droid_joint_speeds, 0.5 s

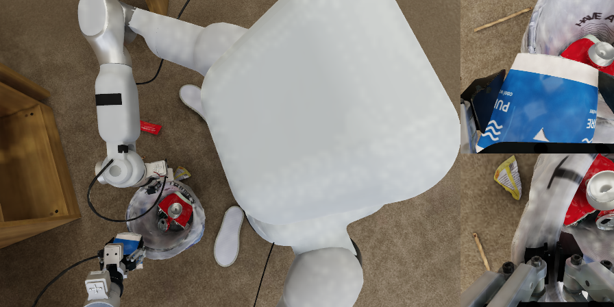R joints 20 45 -72 114 -19 9 -71, 345 -103 292, 1 10 -100, 17 98 10, 5. L joints -1 -48 30 -92 -9 19 77, 465 38 391, -6 -51 -86, -92 36 -16, 84. Camera 123 37 1180, -7 -17 -98, -93 36 0

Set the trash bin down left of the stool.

[0.00, 0.00, 0.00, 0.00, 0.00, 0.00, 0.00, 1.00, 0.06, -0.02, 0.27, -0.19, -0.34, 0.19, -0.07, 0.32]
